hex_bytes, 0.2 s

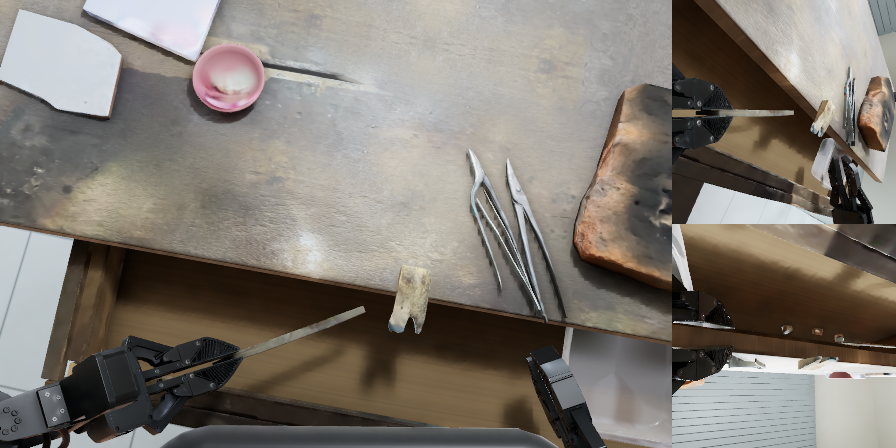R 232 831 16, -30 26 92, -8 -97 25, 20. L -122 822 19, 72 64 27, 35 -1 -94, 6. Camera 821, 0 98 20, 100 0 0

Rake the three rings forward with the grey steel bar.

800800800800800800CFB7917FF8CA7F97C27FAFFF
